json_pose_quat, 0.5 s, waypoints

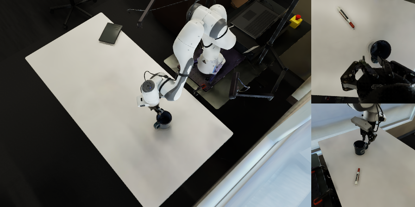R 566 52 144, -11 4 -99, -17 98 6, 53. Camera 1013 548 1587, -30 -33 -89, -74 67 0
{"arm": {"position": [0.566, 0.052, 0.144], "rotation": [0.051, 0.088, -0.994, -0.025], "gripper": 0.053}}

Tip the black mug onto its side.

{"arm": {"position": [0.628, 0.101, 0.140], "rotation": [0.124, -0.036, -0.992, -0.005], "gripper": 0.052}}
